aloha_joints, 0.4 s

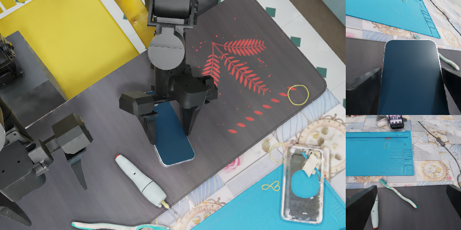R joints 1 71 73 -45 0 0, 355 -226 262, 73 0 -68, 1 -100 1, 86. L joints -38 89 36 21 -5 -38, 330 -15 79, 71 -45 -54, -19 -86 48, 73. Camera 480 -109 875, -22 14 -97, 55 84 0
[-0.670, 1.559, 0.621, 0.362, -0.084, -0.661, 0.85, 0.011, 1.244, 1.277, -0.777, 0.005, 0.000, 1.00]

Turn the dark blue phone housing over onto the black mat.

[-0.726, 1.624, 0.677, 0.204, -0.246, -0.353, 0.79, 0.011, 1.244, 1.277, -0.777, 0.005, 0.000, 1.00]
